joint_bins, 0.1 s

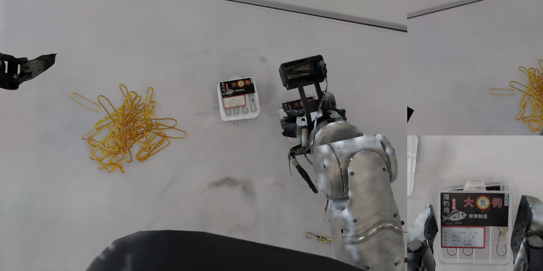R joints -74 -82 73 -93 -81 -6 62, 482 -117 45, 55 25 -80, 41 -91 0, 70. L joints 88 -75 -112 -119 56 -26 -64, 458 340 233, 80 -24 -55, -28 -96 0, 120. Camera 175 6 1032, 23 4 -97, 17 -98 0

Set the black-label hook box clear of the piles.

128 128 128 128 128 128 128 125 128 128 128 128 128 128 128 255
